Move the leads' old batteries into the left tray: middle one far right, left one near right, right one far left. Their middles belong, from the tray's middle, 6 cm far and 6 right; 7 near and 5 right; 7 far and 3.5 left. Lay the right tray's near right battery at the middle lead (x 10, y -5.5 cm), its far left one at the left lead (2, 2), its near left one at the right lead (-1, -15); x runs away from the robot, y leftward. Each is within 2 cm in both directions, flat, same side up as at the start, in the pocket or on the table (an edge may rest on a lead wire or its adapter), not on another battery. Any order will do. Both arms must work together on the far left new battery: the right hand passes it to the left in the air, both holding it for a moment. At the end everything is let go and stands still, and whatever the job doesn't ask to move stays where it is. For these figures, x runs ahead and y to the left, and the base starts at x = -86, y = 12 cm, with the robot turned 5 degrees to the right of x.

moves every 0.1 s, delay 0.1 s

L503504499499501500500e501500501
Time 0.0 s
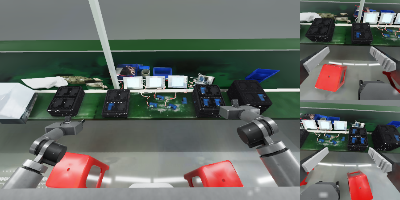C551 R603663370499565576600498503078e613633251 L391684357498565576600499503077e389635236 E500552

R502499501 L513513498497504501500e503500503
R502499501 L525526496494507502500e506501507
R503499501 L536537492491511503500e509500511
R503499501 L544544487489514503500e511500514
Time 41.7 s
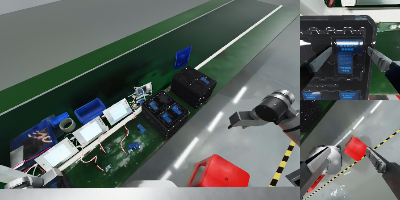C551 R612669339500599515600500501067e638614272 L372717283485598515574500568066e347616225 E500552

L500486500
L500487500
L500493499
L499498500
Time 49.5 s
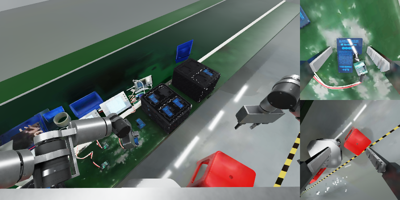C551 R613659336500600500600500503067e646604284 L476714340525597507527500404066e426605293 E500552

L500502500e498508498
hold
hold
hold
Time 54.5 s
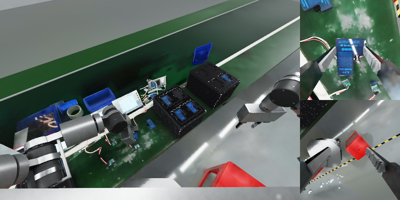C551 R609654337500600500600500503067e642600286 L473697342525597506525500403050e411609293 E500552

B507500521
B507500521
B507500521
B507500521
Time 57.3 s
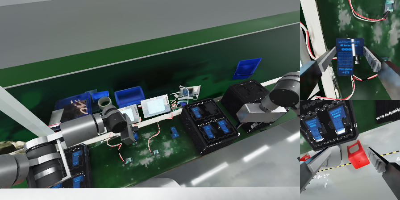C552 R613656332500600500600500503067e646602281 L476699337525597506525500403050e415611287 E500552

B506499522
B507499522
B507499522
B507500521
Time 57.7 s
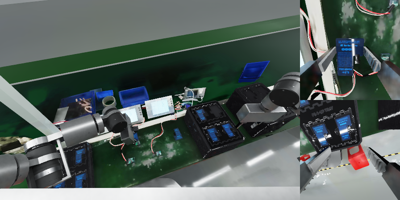C551 R612655331500600500600500502067e645601280 L476699338525597506524500403050e414611288 E500552

B506500521
B506500521
B506500521
B506500521
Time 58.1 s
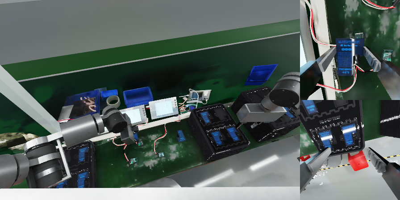C551 R612655331500600500600500502067e645601280 L476699338525597506524500403050e414611288 E500552

B506500521
B506500521
B507499522
B507499522
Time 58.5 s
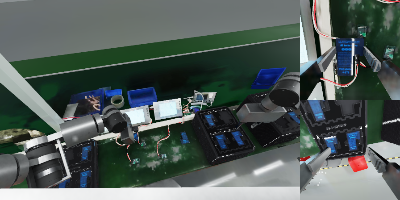C552 R611657329500600500600500501067e643603277 L475701337525597506523500403050e413613288 E500552

B507499522
B506500522
B506500521
B506500521
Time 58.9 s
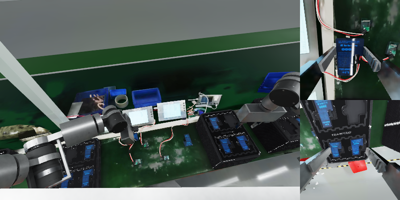C552 R612657330500600500600500502067e645603279 L476700337525597506524500403050e414612288 E500552

B506500521
B506500521
B506500521
B506500521
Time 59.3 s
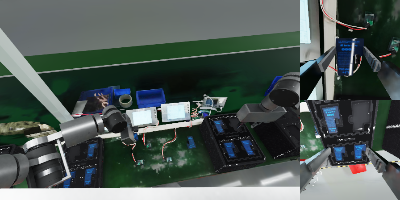C551 R608657331500600500600500501067e639603280 L471700339525597506523500403050e409612291 E500552

B506500521
B506500522
B506500522
B506500522
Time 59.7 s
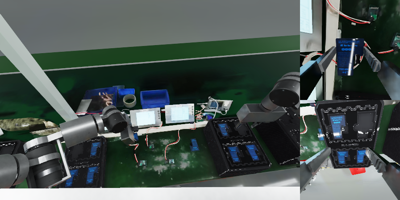C551 R607657331500600500600500501067e639603280 L471700339525597506523500403050e409612291 E500552

B506500521
B506500521
B506500521
B506500521
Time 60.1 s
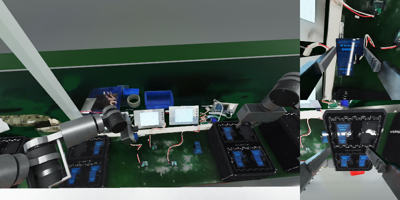C552 R611655331500600500600500502067e643601280 L474698338525597506524500403050e412610289 E500552

B505500516
B503500510
B502500506
hold
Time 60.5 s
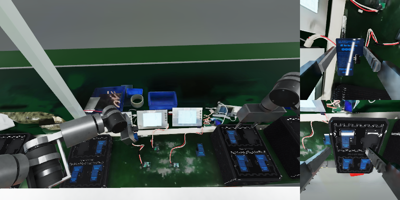C552 R611655331500600500600500501067e643601279 L475698338525597506524500403050e413610289 E500552

hold
hold
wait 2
L500499499500499500490e500502498
L501495496499495500490e499507494
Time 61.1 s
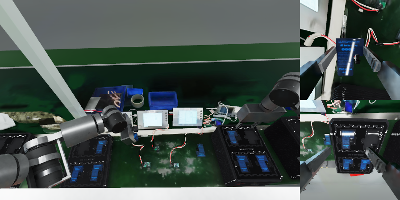C552 R611655331500600500600500501067e643601279 L475698338525597506524500403050e412610289 E500552

L499490494499490500490e497512489
L495486494499486500490e494517484
L488484496500482500490e494519481
L482482498501480500490e493519479
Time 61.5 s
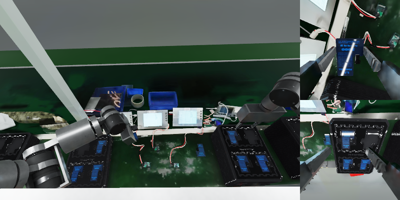C552 R611655331500600500600500501067e643601279 L474692336524597509541499409050e411615284 E500552

L477483499500480501490e494516481
L479487500500482501490e496512485
L486492501501489500490e497508490
L494498500500496500490e499504495
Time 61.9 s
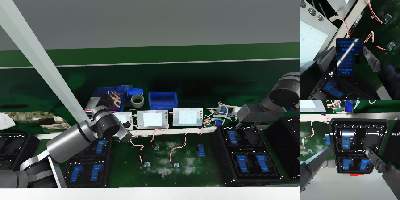C552 R611655331500600500600500501067e643601279 L466685336520597517564500423050e409621277 E500552

hold
hold
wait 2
L494502499500497500490e496503497
L477507498499489500490e486509491
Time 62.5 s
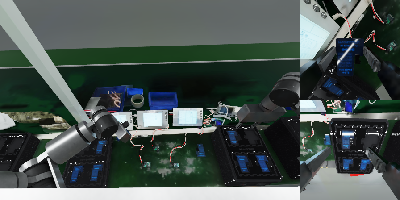C552 R611655331500600500600500501067e643601279 L465685336520597517566500425050e407622275 E500552

L455512495498480500490e475514483
L436513491497472500490e465517475
L424512488498468500490e459517470
L418508485499467501490e457514467
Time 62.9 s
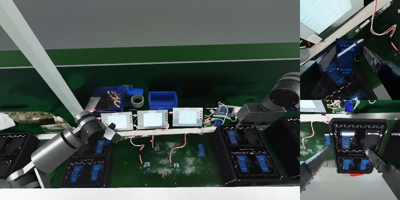C552 R611654331500600500600500501067e643601279 L444689334514597520588497452050e397627268 E500552

L419503483500468502490e458509467
L428498484502472502490e463505470
L444496487502479502490e471502476
L466497491501487502490e483500487
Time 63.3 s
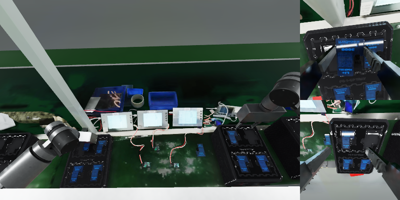C552 R611654331500600500600500501067e643601279 L413689328502597526600499496050e381631255 E500552

L487499496501495501490e494500495
L498500499
hold
hold
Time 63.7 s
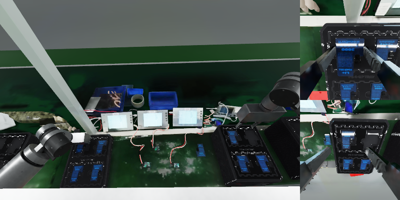C552 R611654331500600500600500501067e643601279 L406688326499596527600500504050e377630252 E500552

hold
L499506501e495499501
L496516500e487497501
L495518500500499500490e486497500
L497509500e493499501
L499502500
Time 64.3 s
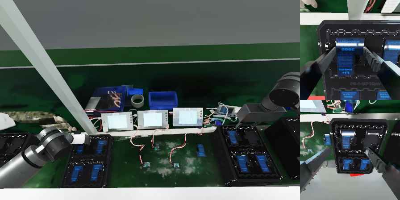C552 R611654331500600500600500501067e643601279 L405693327498596527600501505050e373629252 E500552

hold
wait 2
L501503500
L503505500
L502505500
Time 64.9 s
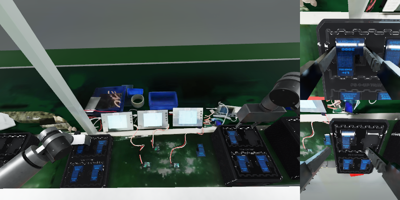C552 R611654331500600500600500501067e643601279 L405694327498596527600500505050e373629252 E500552

L501505500
L500503500500500500517
L500501500500500500517
L500501500500500500506
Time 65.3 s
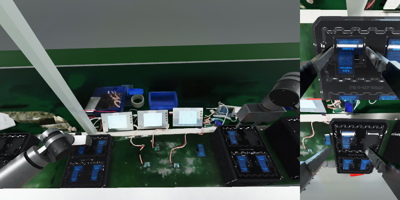C552 R611654331500600500600500501067e643601279 L405695327498596527600500505063e373630252 E500552

hold
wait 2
L500495500
L500488500
L500487500
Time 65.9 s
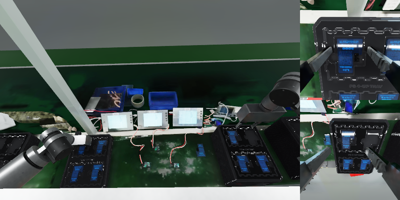C552 R611654331500600500600500501067e643601279 L406694327498596527600500505067e373629252 E500552

L500493500
L501494500500505500500
L503492500500510500500
L503491500500511500500
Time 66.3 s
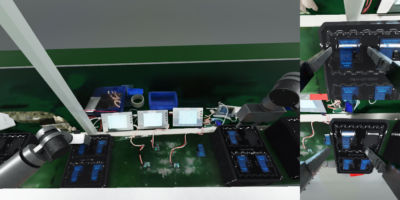C552 R611654331500600500600500501067e643601279 L406690326500596527600500500067e372629253 E500552

L503491499500511500500
L504493499500511500500
L505494499500511500500
L505494499500511500500
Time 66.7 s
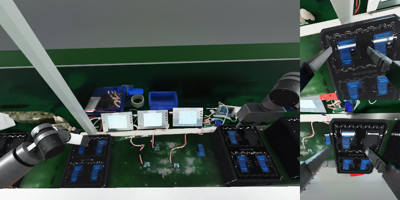C552 R611654331500600500600500501067e643601279 L408686326504596526599500483067e368627255 E500552

L505495499500511500500
L503497500500506500500
hold
hold
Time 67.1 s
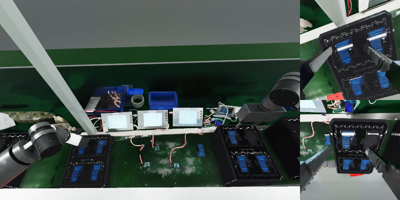C552 R611654331500600500600500501067e643601279 L409684326507596526596500471067e366625257 E500552

hold
R498515502498500501500e496503500
R495548506496501501500e489511500
R495571506495502500500e483516499
R498559502497501499500e485513498
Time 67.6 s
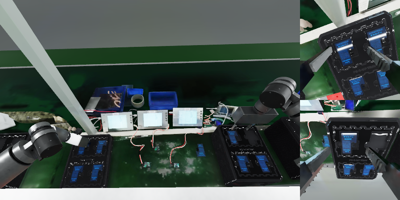C552 R610667333499600496600501500067e641603279 L409684326507596526596500471067e366625257 E500552

R499526500e494506499
R500505500
hold
hold
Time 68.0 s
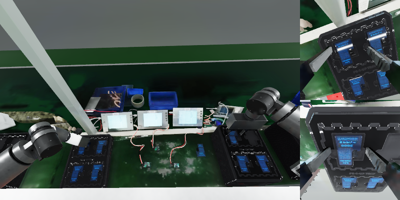C552 R610678332499600494600500499067e638605279 L409684326507596526596500471067e366625257 E500552

hold
R500503500e500500500
R500508500e500500501
R500509500e499500501
R500505500e499501501
R500502500
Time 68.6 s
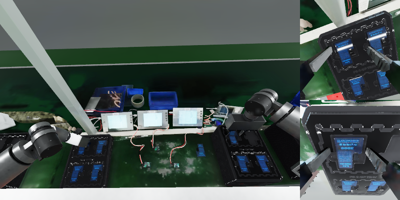C552 R610680333500600495600500499067e638605279 L409684326507596526596500471067e366625257 E500552

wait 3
R500502500
R500503500
R500502500500500500468
R500501500500500500468
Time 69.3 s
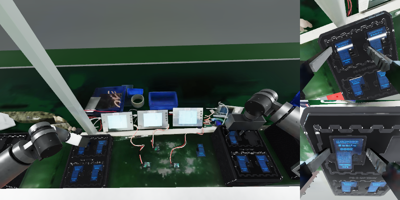C552 R610681333499600495600500499059e638605279 L409684326507596526596500471067e366625257 E500552

R500501500500500500486
R500501500500500500486
R500501500500500500486
R500495500
R500489500
R500487500
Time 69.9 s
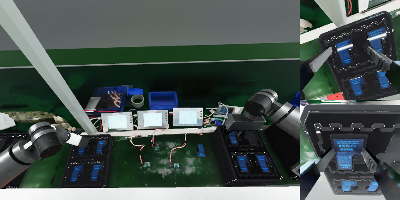C552 R610680333500600494600500500050e638605279 L409684326507596526596500471067e366625257 E500552

R500492501
R499494500500505500490
R498492499500510500490
R497491500500511500490
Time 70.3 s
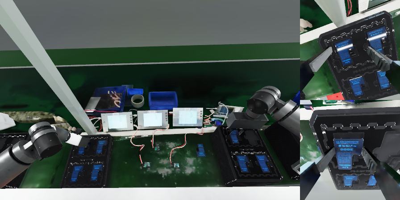C552 R609676332500600494600500494050e638604279 L409684326507596526596500471067e366625257 E500552

R497491500500511500490
R496492499500511500490
R495494499500511500490
R494495499500510500490
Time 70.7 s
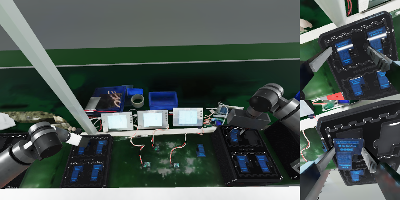C552 R608672332499600494597500477050e638604279 L409684326507596526596500471067e366625257 E500552

R494494499500510500490
R497497500500506500490
hold
hold
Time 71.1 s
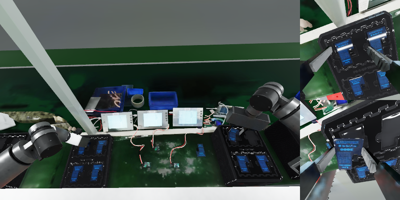C552 R606670332498600494594500466050e637605280 L409684326507596526596500471067e366625257 E500552

hold
R497501500e499501500
R490502500500502501490e496501503
R480504501499504501490e492501506
R469507501499504502490e486500510
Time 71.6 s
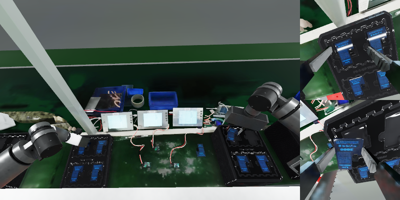C552 R603671332497600494593500464050e636605281 L409684326507596526596500471067e366625257 E500552

R460507500499505502490e483500511
R454508499498506502490e479499513
R448508498498507502490e475498515
R444508495498509502490e472497515
